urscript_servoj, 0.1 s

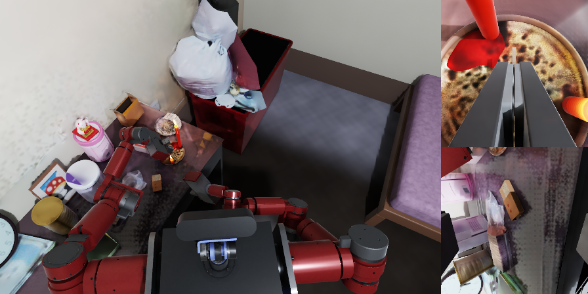R joints 147 -112 13 82 21 -67 -49, 374 114 134, 46 64 -62, -36 -50 -79, 78. L joints -144 -98 113 -43 -38 72 48, 619 214 44, 22 -51 -83, -92 -39 0, 1. Camera -131 -9 1182, 55 -2 -84, -7 -100 -2
servoj([2.5669, -1.9508, 0.2251, 1.4246, 0.3657, -1.1715, -0.8474]) # right
rq_move(1) # right
servoj([-2.5143, -1.7101, 1.9672, -0.7433, -0.6683, 1.2616, 0.8403]) # left
rq_move(253) # left

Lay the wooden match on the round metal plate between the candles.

servoj([-2.5095, -1.7126, 1.9585, -0.7453, -0.6616, 1.2638, 0.8411]) # left
rq_move(255) # left
